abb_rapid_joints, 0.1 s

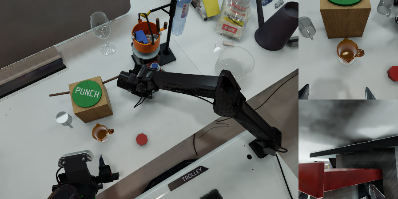R joints 39 142 121 -60 57 -99, 476 -103 62, 56 -60 -57, 73 69 0, 60. L joints -6 36 40 -41 11 8, 237 257 181, 74 -25 -63, -31 -95 0, 59. Camera 117 126 771, 32 -18 -93, -48 -87 1
T_ROB_R: MoveAbsJ [39.3,141.7,120.8,-59.8,57.3,-99.0], vmax, fine, tool0;
T_ROB_R: g_MoveTo 60.0;
T_ROB_L: MoveAbsJ [-5.8,36.4,39.9,-40.9,11.0,7.7], vmax, fine, tool0;
T_ROB_L: g_MoveTo 59.2;

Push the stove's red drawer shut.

T_ROB_R: MoveAbsJ [41.4,141.8,125.4,-67.5,56.5,-94.9], vmax, fine, tool0;
T_ROB_R: g_MoveTo 60.4;
T_ROB_L: MoveAbsJ [0.9,37.1,46.3,-47.2,4.4,2.4], vmax, fine, tool0;
T_ROB_L: g_MoveTo 60.3;
